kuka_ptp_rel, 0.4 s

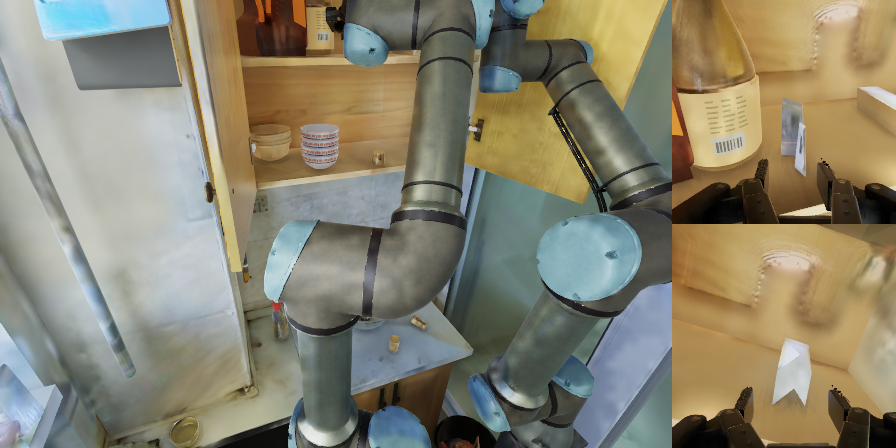R joints 84 -97 60 -133 -89 162, 554 -131 1074, 98 -9 -18, -3 -95 30, 66. L joints 55 -91 43 -110 -72 -186, 560 83 1077, 89 -26 -36, -28 -96 0, 44. Camera -269 436 1055, 82 -31 -49, -35 -94 0

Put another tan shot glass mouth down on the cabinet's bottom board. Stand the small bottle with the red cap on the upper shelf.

R: PTP_REL {A1 -1.25, A2 -3.06, A3 2.89, A4 1.57, A5 2.63, A6 -4.70}
R: GRIP(66.0)
L: PTP_REL {A1 -2.09, A2 -3.98, A3 5.32, A4 -0.21, A5 2.96, A6 -1.95}
L: GRIP(44.0)
